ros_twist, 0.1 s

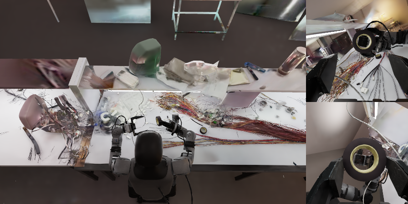R 276 -48 212, 21 87 44, 54 27 -80, 61. L 264 48 206, 18 -95 26, -86 -28 -43, 80. Camera -174 0 1085, 56 0 -83, 1 -100 1

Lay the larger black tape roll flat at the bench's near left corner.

right_twist: {linear: {x: 0.000, y: 0.025, z: 0.008}, angular: {x: 0.08, y: 0.01, z: 0.07}}
right_gripper: {position: 0.020}
left_twist: {linear: {x: 0.000, y: -0.002, z: 0.003}, angular: {x: 0.00, y: -0.01, z: -0.03}}
left_gripper: {position: 0.080}
